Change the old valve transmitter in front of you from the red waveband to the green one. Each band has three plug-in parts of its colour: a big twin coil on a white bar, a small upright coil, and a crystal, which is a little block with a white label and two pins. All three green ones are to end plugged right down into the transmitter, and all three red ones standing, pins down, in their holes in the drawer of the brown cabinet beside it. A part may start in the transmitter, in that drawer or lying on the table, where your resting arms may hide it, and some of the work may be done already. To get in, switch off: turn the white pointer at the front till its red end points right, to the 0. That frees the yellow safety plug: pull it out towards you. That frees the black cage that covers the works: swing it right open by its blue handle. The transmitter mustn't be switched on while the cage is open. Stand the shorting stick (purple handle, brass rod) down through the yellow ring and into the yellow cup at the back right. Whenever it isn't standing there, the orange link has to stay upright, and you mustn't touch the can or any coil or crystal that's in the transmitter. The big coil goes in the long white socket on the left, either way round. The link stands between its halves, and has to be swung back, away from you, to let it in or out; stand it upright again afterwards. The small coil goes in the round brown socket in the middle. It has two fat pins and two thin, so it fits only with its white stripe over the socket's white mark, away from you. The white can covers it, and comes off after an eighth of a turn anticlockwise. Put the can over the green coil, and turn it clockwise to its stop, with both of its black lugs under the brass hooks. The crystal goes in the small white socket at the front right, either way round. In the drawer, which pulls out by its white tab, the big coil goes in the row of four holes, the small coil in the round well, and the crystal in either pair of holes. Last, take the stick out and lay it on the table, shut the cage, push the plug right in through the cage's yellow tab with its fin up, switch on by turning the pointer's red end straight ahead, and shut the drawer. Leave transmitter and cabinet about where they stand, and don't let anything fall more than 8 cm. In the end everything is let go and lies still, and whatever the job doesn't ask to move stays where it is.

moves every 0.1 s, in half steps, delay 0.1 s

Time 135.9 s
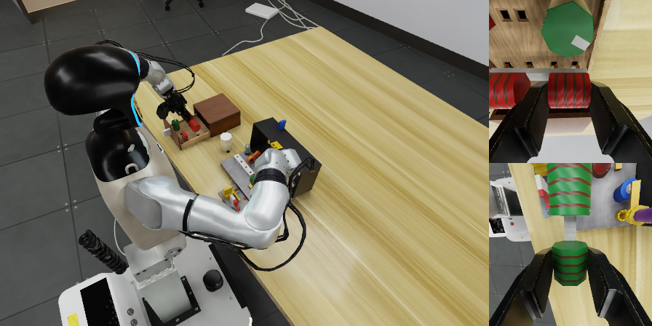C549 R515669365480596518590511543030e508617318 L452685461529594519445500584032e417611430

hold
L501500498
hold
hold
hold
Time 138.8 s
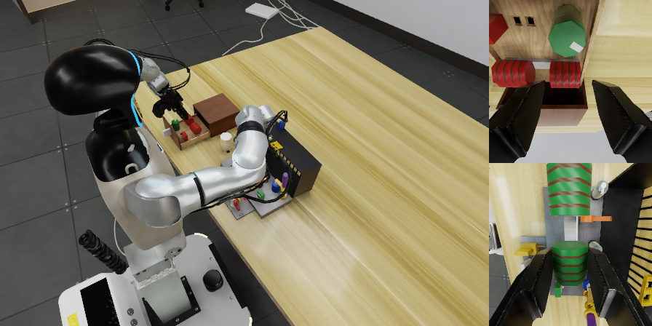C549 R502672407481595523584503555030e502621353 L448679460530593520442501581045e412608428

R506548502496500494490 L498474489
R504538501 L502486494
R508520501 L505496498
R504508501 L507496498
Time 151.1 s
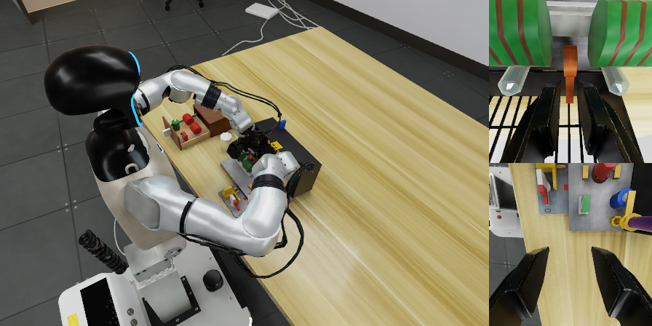C549 R515669365484596522585502553043e507617314 L511686417527595516445501584010e461622420

L502496505502500501493
L503494503503500499495
L503494503501500498495
L503496503501500498495
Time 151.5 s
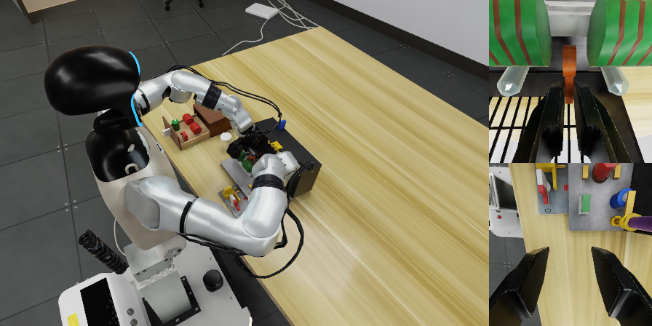C549 R515669365484596522585502553043e507617314 L511686418526595516446501584007e460622421

L503494503
L503494503
L503494503
L503494503
L503494503
L503496503
L503494503
L503494503
L503494503
L503494503
L503496503
L503494503
L503494503
L498492499504500495494
L494488498505500491494
L491482495506500487494
L489478494508500488494
L482474490512500485494
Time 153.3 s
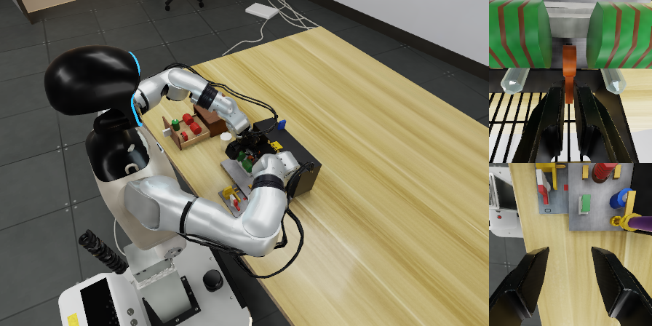C549 R515669365484596522585502553043e507617314 L510684417533593519446502584007e458622423

L479472486513500481494
L474472483514500479494
L472476482514500479494
L472480482513500481494
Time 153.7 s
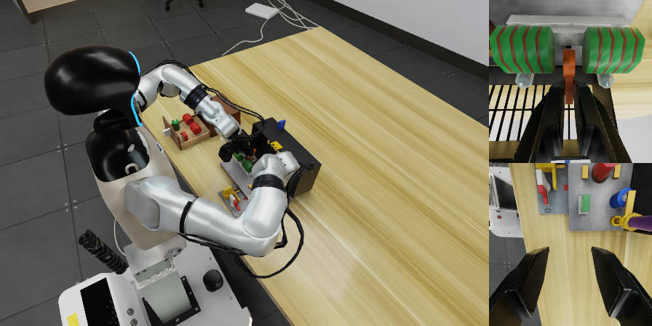C549 R515669365484596522585502553043e507617314 L506681414543587526446501584007e453622426

L476486483512500483494
L480488485511500487494
L487490489507500492494
L487494489505502491495
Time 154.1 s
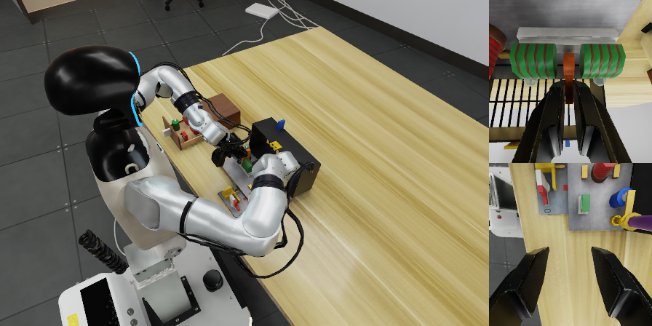C549 R515669365484596522585502553043e507617314 L502679412549581531445501583007e450624427

L487496489505502491494
L485496488507502492494
L483498488507502492494
L485498488505502493494
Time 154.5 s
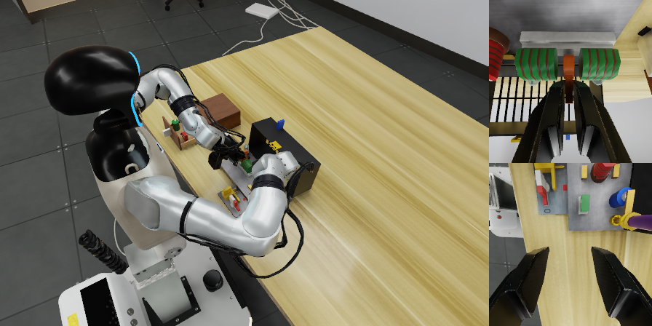C549 R515669365484596522585502553043e507617314 L500679411553578534445501584007e450625427

L489498490
L492498493
L494498494
L496498494
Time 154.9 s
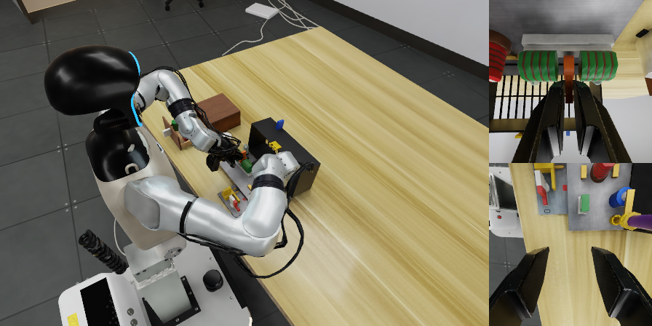C549 R515669365484596522585502553043e507617314 L500679410555576535445501584007e449627427

L496498494
L496498494
L496498494
L496498494
L496498494
L496498494
L496498494
L496498494
L496498494
L494500494507502492494
L490500492512502483494
L492498493512502485494
L494498494507504492494
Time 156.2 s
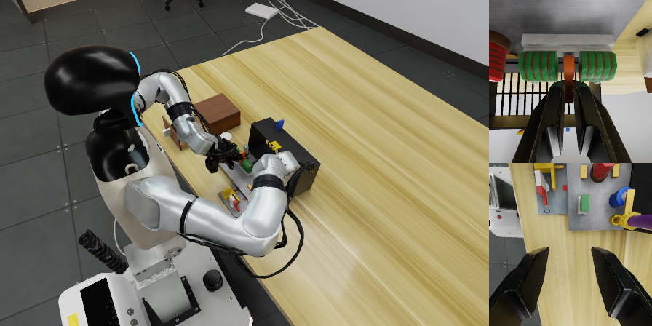C549 R515669365484596522585502553043e507617314 L499679410560570539445501584007e449629427

L493500495
L494500494
L494500494
L494500494
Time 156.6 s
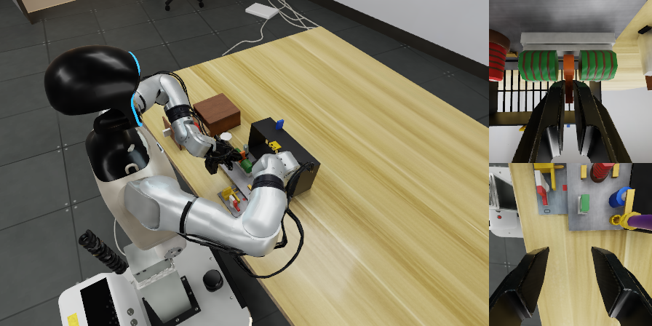C549 R515669365484596522585502553043e507617314 L499679410561569539446501584007e449630427

L495500496
L493500495
L494500494
L494500494
L494500494
L494500494
L493500495
L497500497
L498500499
L498500499499502502515
L498500499499502502515
L498498499499500502512
hold
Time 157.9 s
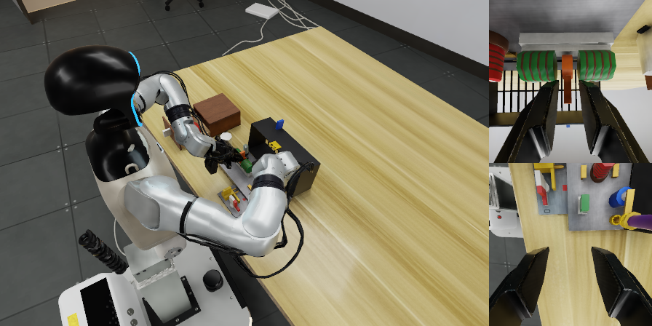C549 R515669365484596522585502553043e507617314 L499679410561569539446500584020e449629427

hold
L501496496
L501496496
L493488491
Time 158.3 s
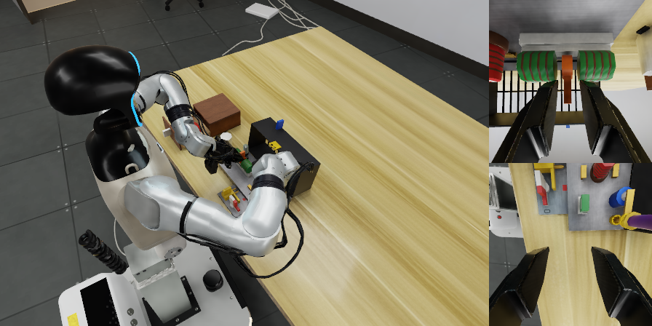C549 R515669365484596522585502553043e507617314 L499679410561569539446500584020e448629427

L484480486
L470462477
L461448472
L481466464489506509500
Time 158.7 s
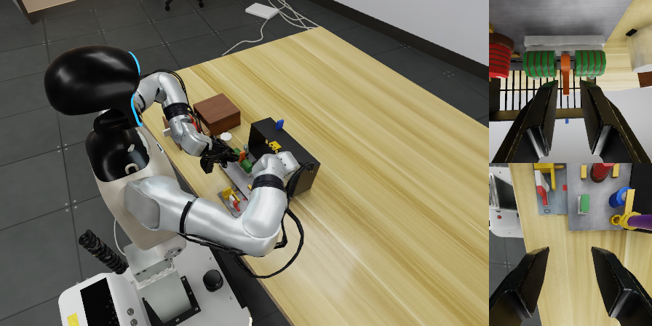C549 R515669365484596522585502553043e507617314 L494675408559570539445499584020e449627427

L503494461476508521500
L521512452469504542516
L531512441467498552516
L551506439469496553515
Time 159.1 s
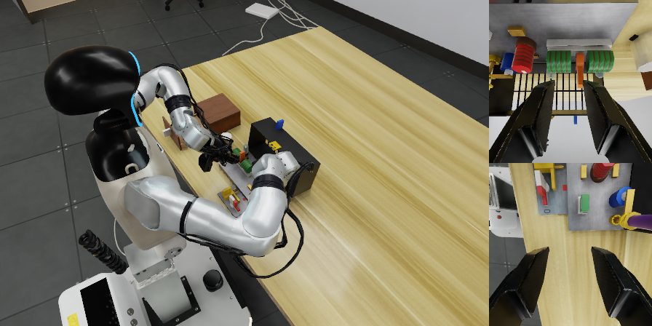C549 R515669365484596522585502553043e507617314 L498673400547584527448502585035e454622425

L566504449472492552508e576466440
L566510470476492538500e560478443
L556518484480492527500
L530516500488492515500
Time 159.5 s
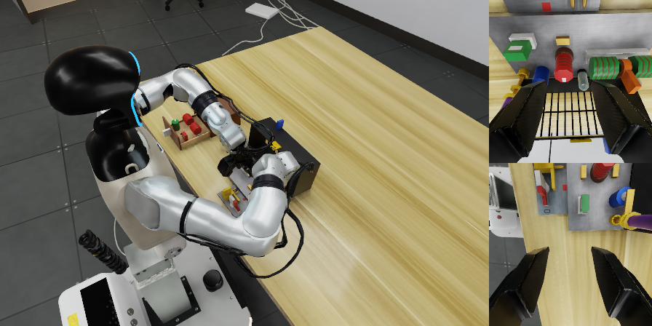C549 R515669365484596522585502553043e507617314 L508676393524596516446500584042e465619416

L516504501494496506500
L504496506
L502496501
L503496499
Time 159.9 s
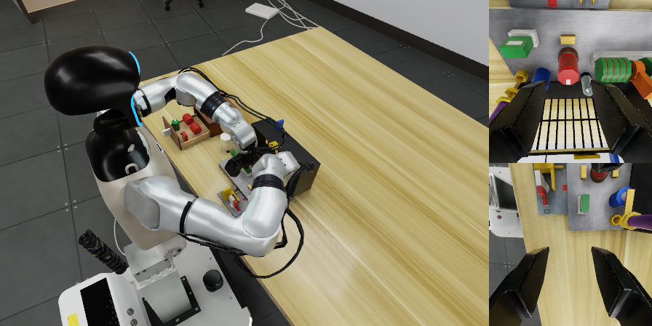C549 R515669365484596522585502553043e507617314 L510677393521597513444500583042e466620414

L504494501
L504494501
L502496501
L504494499
L504494499
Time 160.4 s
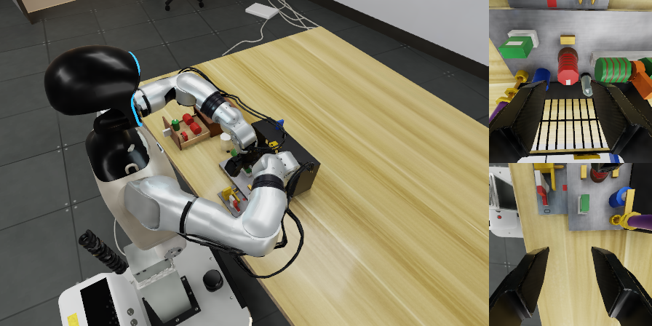C549 R515669365484596522585502553043e507617314 L510677393521597513444500583042e467620414

L504494499
L503494499
L503494499
L503496499
L502496501
L506512502501500498494
L509524503501500498494
L510532508
L507524509
L506520508
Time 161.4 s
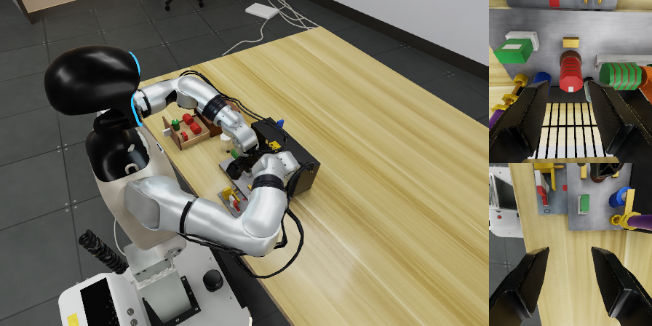C549 R515669365484596522585502553043e507617314 L511681393521597513444501583037e467622413

L506518506
L506518506
L506518506
L504516506
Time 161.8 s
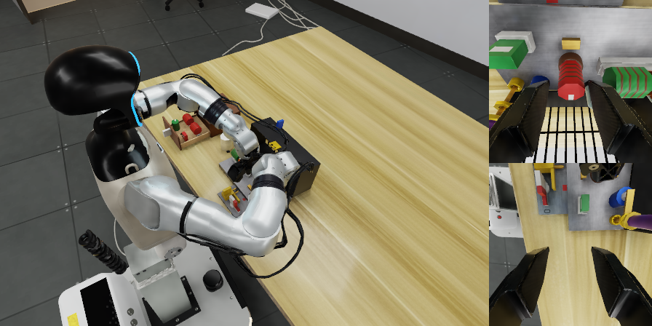C549 R515669365484596522585502553043e507617314 L512684393521597512444501583037e468623412

L504518506
L504512506
L502508505501500498464
L501502504501500498464
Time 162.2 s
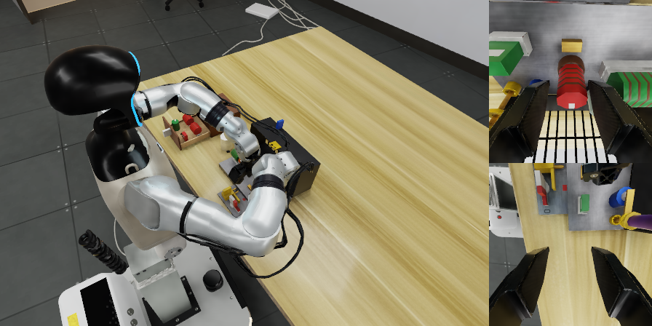C549 R515669365484596522585502553043e507617314 L512686394521597513444501583024e468624411

L502502501501500498477
L502502501501500498478
L502502501501500498478
hold
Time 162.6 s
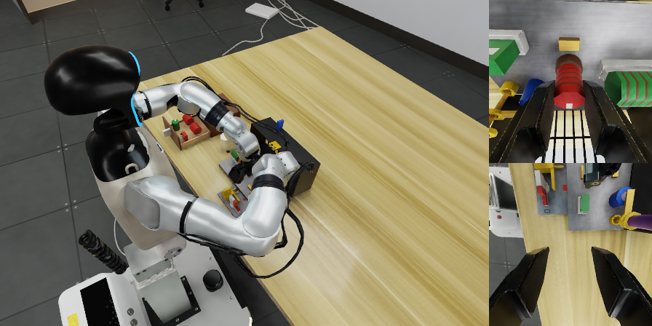C549 R515669365484596522585502553043e507617314 L512686394521597513444501583024e468624412

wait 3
L502486501
L500470500
L500456500
L503448499
L479446488492506504490
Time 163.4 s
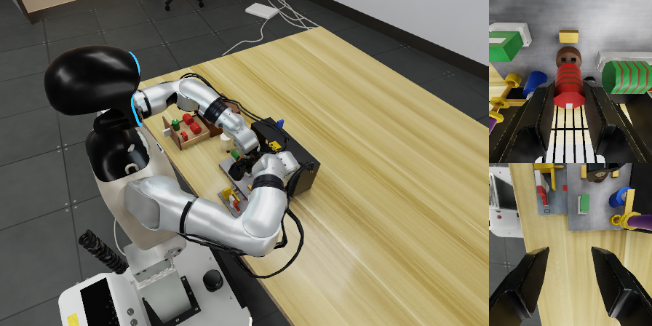C549 R515669365484596522585502553043e507617314 L513681395523596514444502583024e466622414

L455448478483514505490
L418458497481520506490
L398470513483524505490
L389494544490518503490
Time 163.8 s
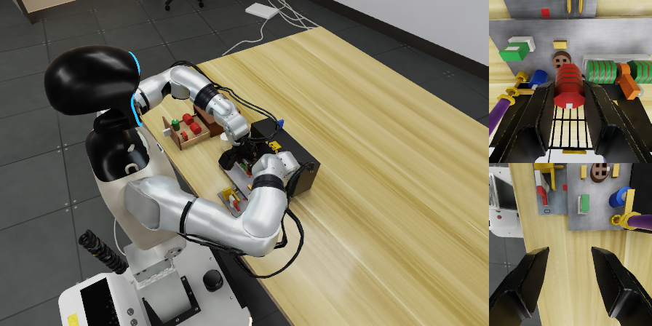C549 R515669365484596522585502553043e507617314 L502674398522597505448507585024e458617422

L394514556497514501490
L400526573506508500490
L401530578510506501490
L407532574512504502490
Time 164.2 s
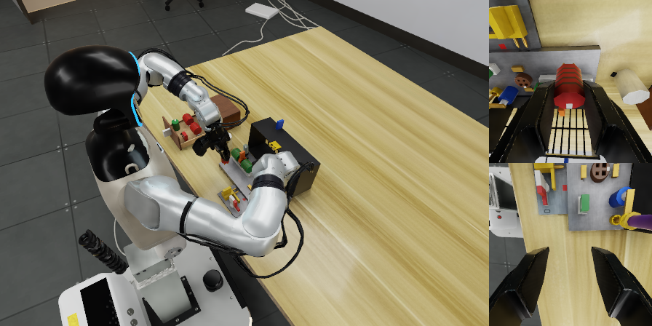C549 R515669365484596522585502553043e507617314 L484677410521598504450507586024e440615431

L413534569512502502490
L434530551510502501490
L448524541510500501490
L472524520506502502490
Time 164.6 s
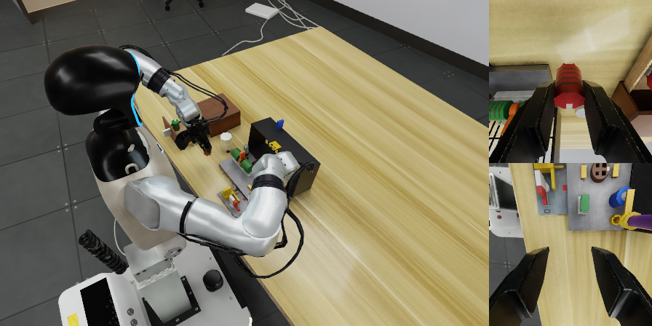C549 R515669365484596522585502553043e507617314 L471682421522597510449502586024e428615432

L484528509
L494520500e499518502
L494510504e496514501
L499500504
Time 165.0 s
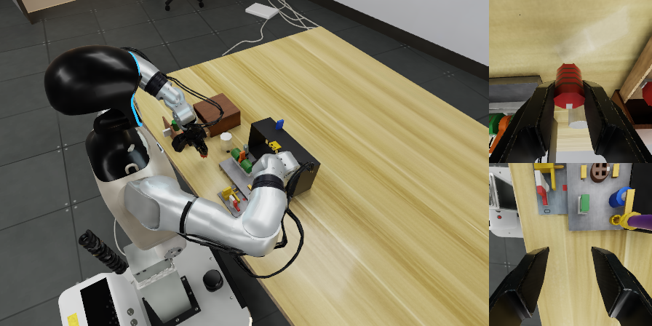C549 R515669365484596522585502553043e507617314 L469686421521597510450502587024e426616432

L500496506
L496500505
L495502502
L495502502
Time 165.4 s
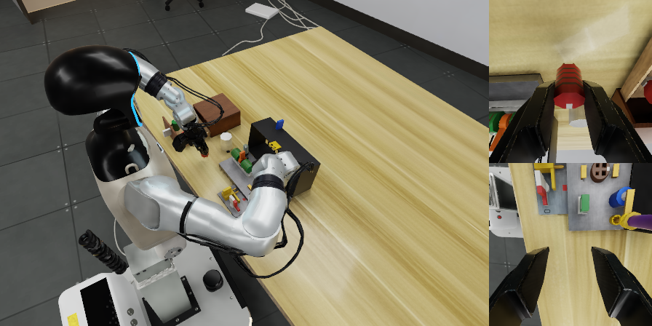C549 R515669365484596522585502553043e507617314 L470685422522597511450502587024e426617432

L493502502
L493502502
L493502502
L495500502
L493502502
L496500501
L496500501
L496508501
L496516501
L496520501
L495520502
L497518503
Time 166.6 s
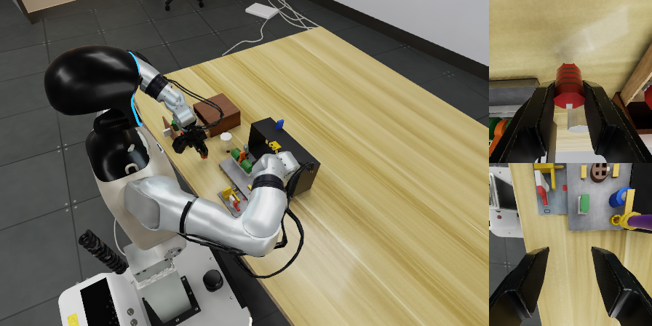C549 R515669365484596522585502553043e507617314 L470688422521597511450501587024e426618432

L497518501
L496516501
L496510501
L496504501
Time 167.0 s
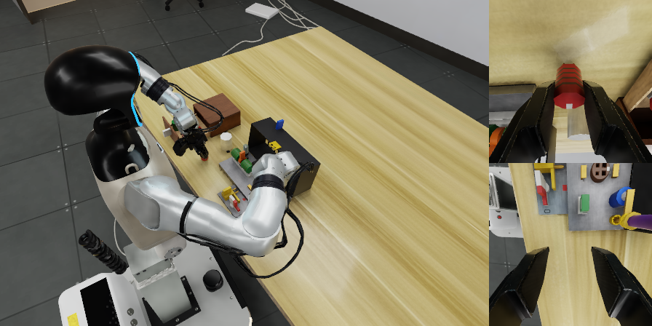C549 R515669365484596522585502553043e507617314 L470690422521597511450501587024e427619433

L496502501
L496502501
L496502501
L496502501
L496502501
L496502501
hold
L498502499500500500515
L500500500500500500515
L500500500500500500513
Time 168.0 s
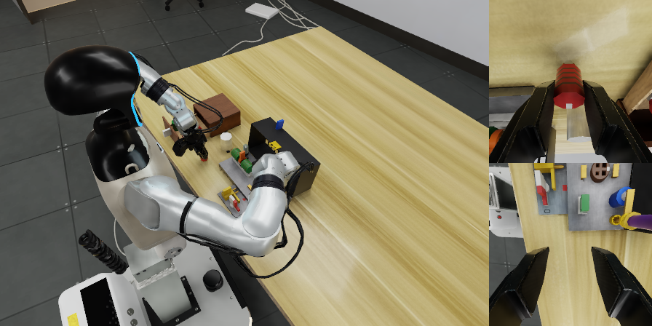C549 R515669365484596522585502553043e507617314 L469691422521597511450501587035e427620433

hold
hold
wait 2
L496486499
L495472496
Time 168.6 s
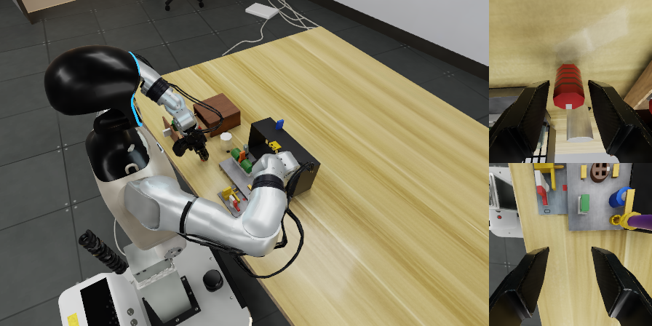C549 R515669365484596522585502553043e507617314 L469690422521597512450501586037e426619432

L491450490
L488436485
L486438485
L488448481
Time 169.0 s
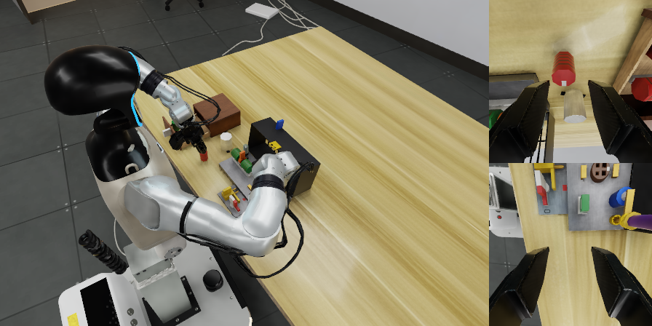C549 R515669365484596522585502553043e507617314 L467681422522597513450500586037e422614432

L480472508495496502500
L472488539494490504500
L455498573494484506500
L446498594494480506500
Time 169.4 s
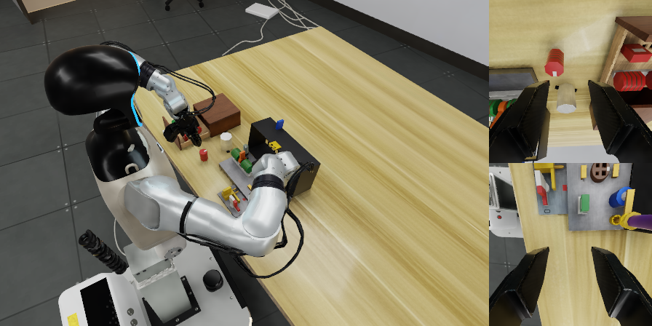C549 R515669365484596522585502553043e507617314 L463677427519598511445501584037e417610430

L434494606495476507505
L427492608495474509505
L422494596493472508500
L422498585493472508500
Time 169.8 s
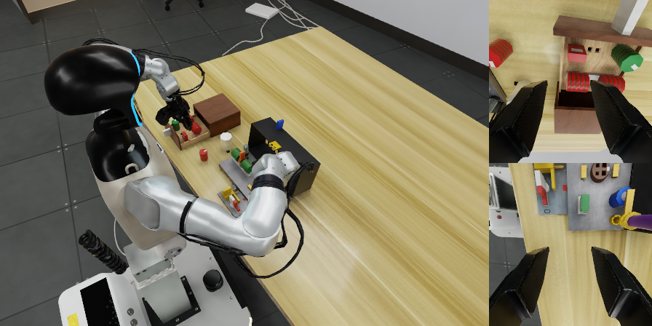C549 R515669365484596522585502553043e507617314 L452676445514598510433502574042e412608428

L432502563495476509500
L442506545495482507500
L464504524496490505500
L481502512499494504500
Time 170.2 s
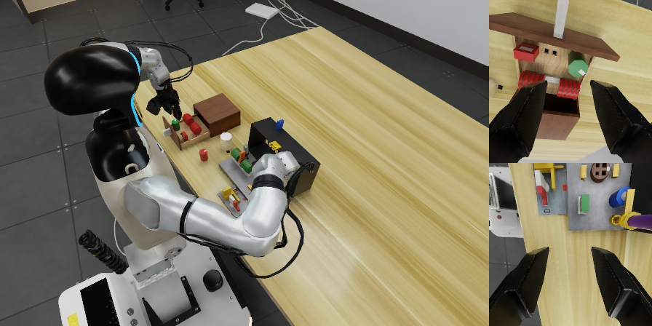C549 R515669365484596522585502553043e507617314 L443676453510599509425502567042e412608428

L492500506
L497502503
hold
hold
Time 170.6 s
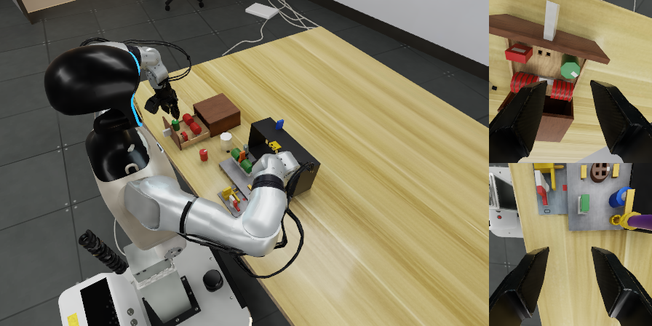C549 R515669365484596522585502553043e507617314 L442676454509599508425501566042e412608428

L499518504500498500495
L500530506500498500495
L501536509
L501526511
L499520508
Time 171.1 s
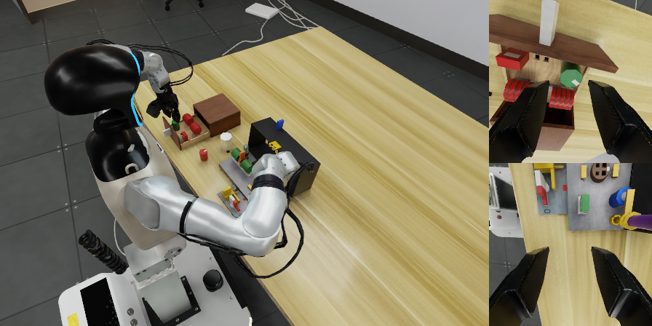C549 R515669365484596522585502553043e507617314 L442682454509599508425501566037e414610429

L499518508
L498518506
L498518506
L498516506
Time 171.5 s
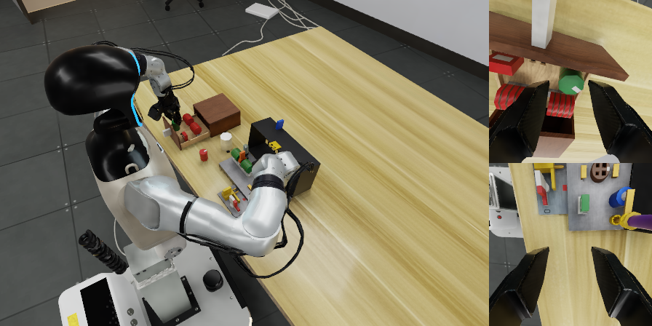C549 R515669365484596522585502553043e507617314 L442685454509599508425501566037e415611430

L498518506
L498512506
L496506505504500501463
L496502505502500501463
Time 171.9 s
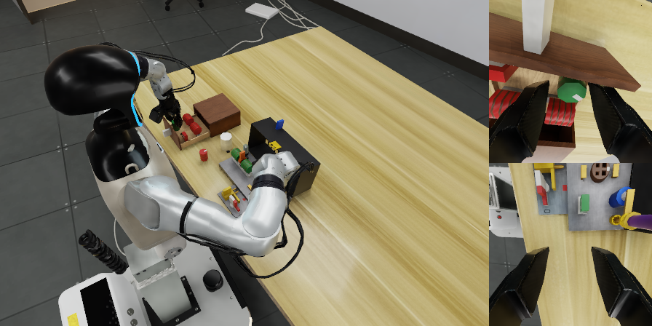C549 R515669365484596522585502553043e507617314 L443687455509599508425501566024e416612430

L497502503502500501477
L497502503502500501478
L497502503502500501478
L497502503
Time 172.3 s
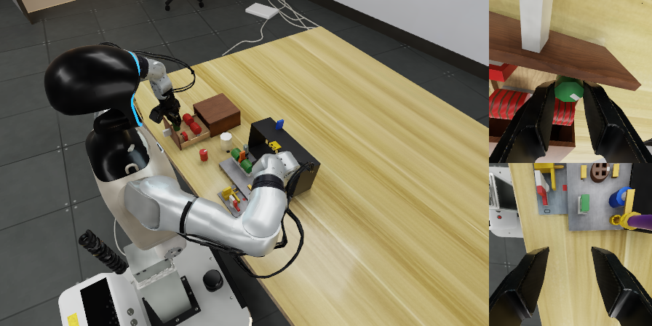C549 R515669365484596522585502553043e507617314 L443687455509599509425501566024e416612430

L495502502
L495502502
L495502502
L495502502
L495502502
L495502502
L495502502
L495500502
L495500502
L496502501
L496502501
L496502501
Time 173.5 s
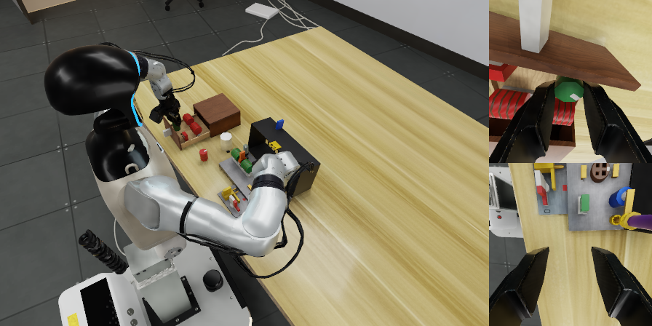C549 R515669365484596522585502553043e507617314 L443687455510599509425502566024e415612430

hold
L496500501
L498486499
L500472500
L501458498
L503454499
